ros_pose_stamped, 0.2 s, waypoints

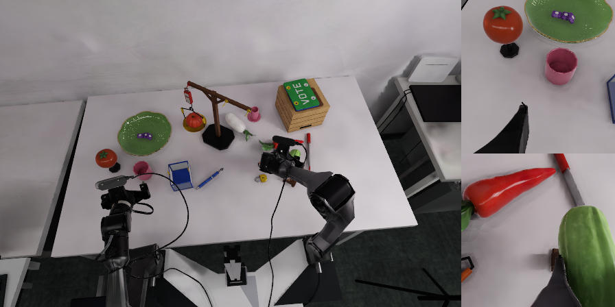R 324 -255 98, 39 -54 -75, -51 -80 32, 46. L 209 343 205, 73 18 -66, 22 -98 -2, 95. Camera -148 1 1034, 49 -1 -87, -7 -100 -3
right_pose: {position: {x: 0.3240, y: -0.2553, z: 0.0981}, orientation: {x: 0.911, y: -0.210, z: 0.267, w: 0.235}}
right_gripper: {position: 0.0462}
left_pose: {position: {x: 0.2087, y: 0.3425, z: 0.2048}, orientation: {x: -0.906, y: -0.094, z: -0.410, w: 0.054}}
left_gripper: {position: 0.0945}

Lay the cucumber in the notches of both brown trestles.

right_pose: {position: {x: 0.3108, y: -0.2631, z: 0.1026}, orientation: {x: 0.901, y: -0.224, z: 0.274, w: 0.251}}
right_gripper: {position: 0.0387}
left_pose: {position: {x: 0.2086, y: 0.3425, z: 0.2046}, orientation: {x: -0.906, y: -0.094, z: -0.410, w: 0.054}}
left_gripper: {position: 0.0954}
